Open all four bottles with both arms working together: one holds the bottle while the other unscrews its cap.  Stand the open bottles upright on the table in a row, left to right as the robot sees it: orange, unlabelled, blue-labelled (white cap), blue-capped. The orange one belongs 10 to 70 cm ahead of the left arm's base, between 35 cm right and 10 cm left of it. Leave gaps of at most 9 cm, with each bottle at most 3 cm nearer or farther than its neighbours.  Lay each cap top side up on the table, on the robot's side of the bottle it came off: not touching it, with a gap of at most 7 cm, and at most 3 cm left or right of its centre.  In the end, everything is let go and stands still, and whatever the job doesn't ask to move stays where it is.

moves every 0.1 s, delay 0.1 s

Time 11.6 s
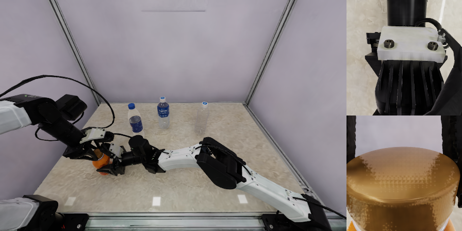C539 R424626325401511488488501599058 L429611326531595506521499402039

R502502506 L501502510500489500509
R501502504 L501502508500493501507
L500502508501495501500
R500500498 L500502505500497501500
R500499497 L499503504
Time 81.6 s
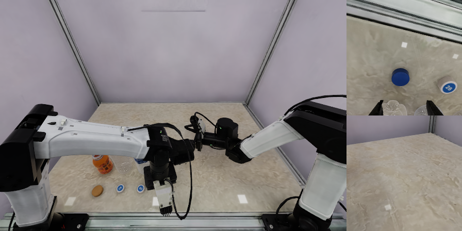C539 R510614354409517538539501592093 L488628304496600500404496472046

L423455491499459496500
L421469499496456497500
L421477506494454497500
L424479507493454495500
L426479504493455493500
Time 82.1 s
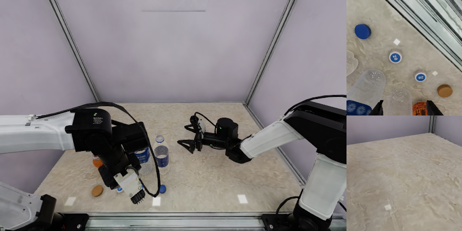C539 R510614354409517538539501592093 L457613305503600502432503426046

L428482504495456492500
L429486505497457493500
L431491509500458495500
L434494512502459497500
L443497512504464499500
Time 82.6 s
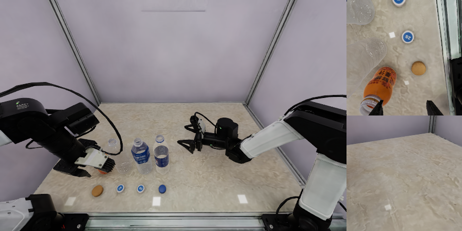C539 R510614354409517538539501592093 L428607311510599509486510401046

L451498512504469501500
L466498507503479502500
L477498505502486502500
L488499501501493501500
L494499499500496500500
